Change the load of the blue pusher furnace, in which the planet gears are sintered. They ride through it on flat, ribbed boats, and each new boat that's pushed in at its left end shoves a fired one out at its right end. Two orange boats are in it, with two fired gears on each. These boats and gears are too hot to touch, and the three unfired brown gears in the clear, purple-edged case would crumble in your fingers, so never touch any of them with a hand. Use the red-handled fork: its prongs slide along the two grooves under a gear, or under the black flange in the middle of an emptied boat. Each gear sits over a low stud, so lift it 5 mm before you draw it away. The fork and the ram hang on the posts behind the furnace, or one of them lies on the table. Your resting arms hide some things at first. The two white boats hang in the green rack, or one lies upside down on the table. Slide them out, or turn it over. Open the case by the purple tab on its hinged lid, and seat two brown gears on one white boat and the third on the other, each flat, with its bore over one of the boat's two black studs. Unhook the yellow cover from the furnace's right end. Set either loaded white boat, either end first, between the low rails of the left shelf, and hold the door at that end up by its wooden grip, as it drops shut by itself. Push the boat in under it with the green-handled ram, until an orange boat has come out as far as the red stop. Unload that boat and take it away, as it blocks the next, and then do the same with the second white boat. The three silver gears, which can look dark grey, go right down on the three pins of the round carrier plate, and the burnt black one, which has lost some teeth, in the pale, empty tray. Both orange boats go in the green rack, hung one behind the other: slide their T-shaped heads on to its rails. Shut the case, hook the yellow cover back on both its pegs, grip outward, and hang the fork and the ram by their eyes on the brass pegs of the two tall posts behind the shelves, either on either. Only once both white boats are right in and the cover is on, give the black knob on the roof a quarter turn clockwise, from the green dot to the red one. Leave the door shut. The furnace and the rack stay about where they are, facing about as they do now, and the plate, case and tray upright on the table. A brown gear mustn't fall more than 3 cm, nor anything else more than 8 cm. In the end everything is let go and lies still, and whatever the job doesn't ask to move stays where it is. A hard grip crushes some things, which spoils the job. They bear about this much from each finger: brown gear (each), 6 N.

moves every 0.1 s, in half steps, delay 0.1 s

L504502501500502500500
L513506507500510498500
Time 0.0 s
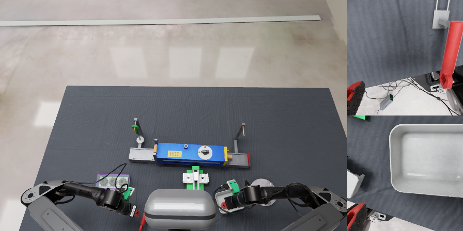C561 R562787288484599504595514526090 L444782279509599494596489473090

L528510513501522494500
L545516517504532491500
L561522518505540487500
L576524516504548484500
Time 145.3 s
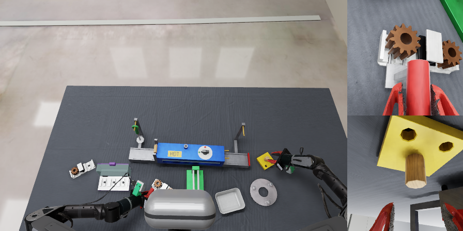C561 R622799349455582536437500422042 L467799303558569543579463452019

L502514492
L500510492
L499506494
L499506494
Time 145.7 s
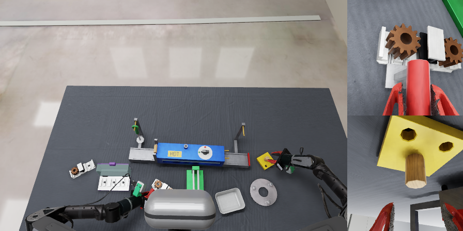C561 R622799349455582536437500422042 L467801302559569542579462452019

L496504489
L494504482
L491502477
L485504474
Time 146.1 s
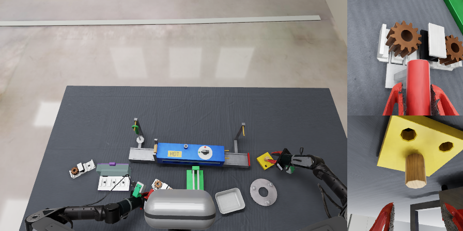C561 R622799349455582536437500422042 L466801301559569543579462452019

L482502471
L482504469
L482504471
L482504469
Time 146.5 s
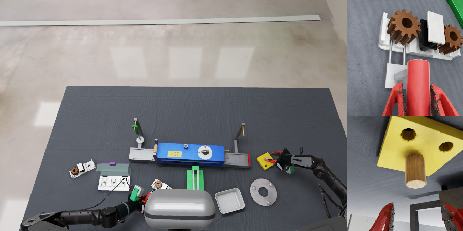C561 R622799349455582536437500422042 L464801297559569543579463451019

L482502469
L482502469
L488502479
L491492484
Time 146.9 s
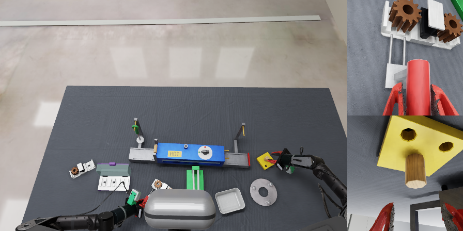C561 R622799349455582536437500422042 L461801293558569543579463451019

L493480484
L494472488
L496472493
L498470500
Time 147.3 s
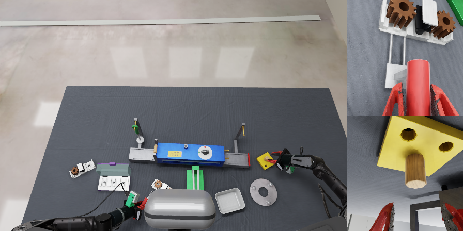C561 R622799349455582536437500422042 L460798291559569542579462451019

L500470502
L500468502
L500468500
L498480500
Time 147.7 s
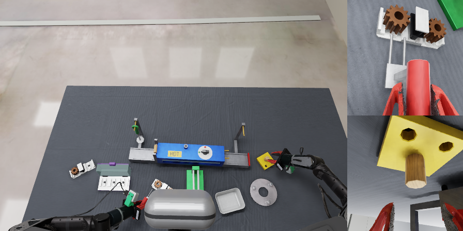C561 R622799349455582536437500422042 L460792291559569542579462452019

L498492501
hold
hold
hold
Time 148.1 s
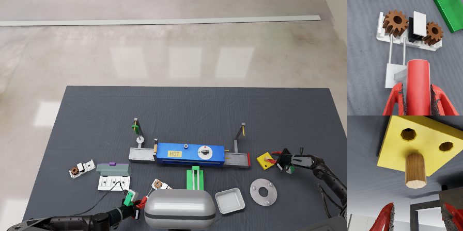C561 R622799349455582536437500422042 L460791291559569542579462452019

hold
L503494505
L514482520499494496490
L528464539497488493490
L545444554496486491490
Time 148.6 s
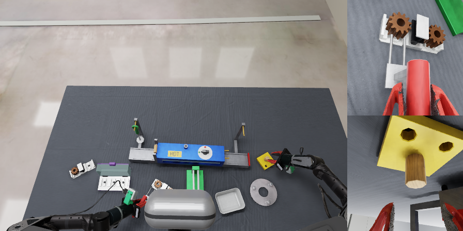C561 R622799349455582536437500422042 L460789294557570543582460458019

L555424562498486489490
L559410565502488490490
L556402558503488495490
L550398551506490499490
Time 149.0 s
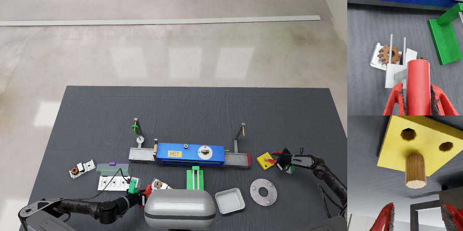C561 R622799349455582536437500422042 L467777304554570547584455471019

L544398541512494503490
L532406532513494505490
L521420523513494507490
L514436518515496507490
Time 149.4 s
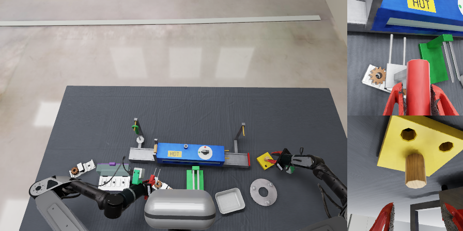C561 R622799349455582536437500422042 L472760311546571554589459479019

L512456511511498505490
L509480504
L506492501
hold
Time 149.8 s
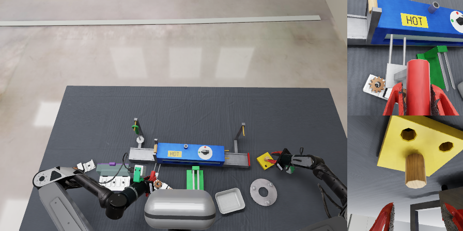C561 R622799349455582536437500422042 L474754312544569558590462478019

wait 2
L501502504
L506502518
L514506536500496500490
L522510556500494500490
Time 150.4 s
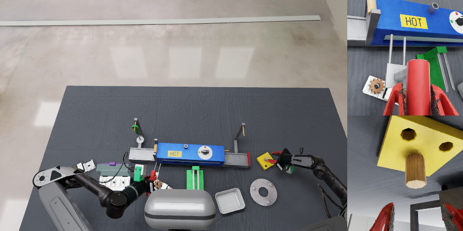C561 R622799349455582536437500422042 L474754315543569558590462479019

L531512571500494500490
L534516584499492498490
L535520596499492498490
L535522607498490500490
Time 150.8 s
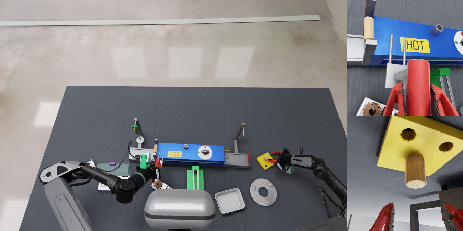C561 R622799349455582536437500422042 L479756329540569561591462483019

L535524617500488500490
L536526621500488500490
L533530623500488500490
L527530623500488500490
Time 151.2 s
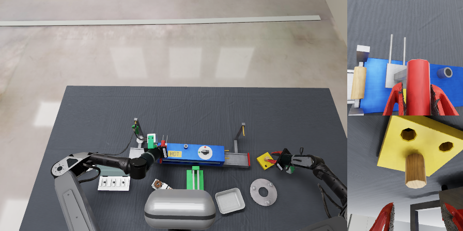C561 R622799349455582536437500422042 L484760354534569564592462491019

L523530622502488500490
L516532619502488500490
L511532611502488500490
L506532606501488502490
